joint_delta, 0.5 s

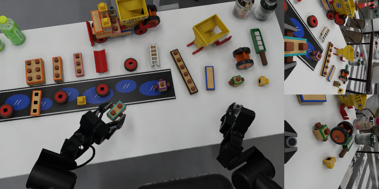R joints 19 -32 25 -102 -45 -5 -54, 377 -335 34, 74 -45 -50, -52 -85 -1, 19. L joints 13 32 -17 -115 13 22 -25, 410 95 126, 59 -70 -41, -77 -64 -2, 54. Camera 140 51 1113, 30 -5 -95, -16 -99 0

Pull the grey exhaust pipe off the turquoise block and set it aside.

R508498502489503499494510 L441488420673467326384459
